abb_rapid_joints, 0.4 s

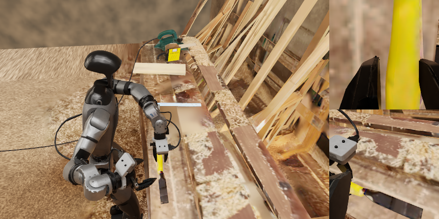R joints 24 -51 -78 -3 43 43 84, 169 -354 210, 86 46 -24, 45 -89 -7, 80. L joints -118 -12 -93 48 -85 57 -28, 232 -182 54, -1 -37 -93, -100 -2 2, 31. Camera 166 -857 829, 10 80 -59, 99 -12 0
T_ROB_R: MoveAbsJ [24.2,-51.5,-77.8,-3.0,42.5,43.5,83.6], vmax, fine, tool0;
T_ROB_R: g_MoveTo 79.8;
T_ROB_L: MoveAbsJ [-118.1,-12.2,-93.2,48.1,-84.7,57.1,-28.2], vmax, fine, tool0;
T_ROB_L: g_MoveTo 30.6;

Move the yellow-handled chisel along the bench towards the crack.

T_ROB_L: MoveAbsJ [-116.5,-12.8,-94.2,48.9,-83.8,55.9,-28.1], vmax, fine, tool0;
T_ROB_L: g_MoveTo 0.2;
